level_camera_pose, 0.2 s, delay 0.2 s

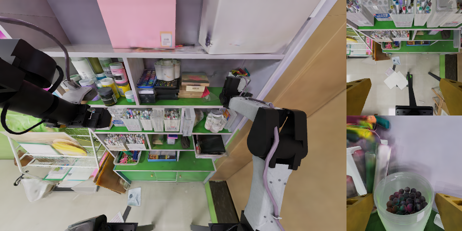R 426 296 547, 82 14 56, 56 0 -83, 84. L -279 246 231, -1 89 46, 100 0 1, 94. Camera 610, 1 67 74, 100 -1 0
R606574387582514556556500417084 L430562308499589546600500501094

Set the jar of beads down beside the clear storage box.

R606576387582516555556498417083 L430561308499589546600500501094
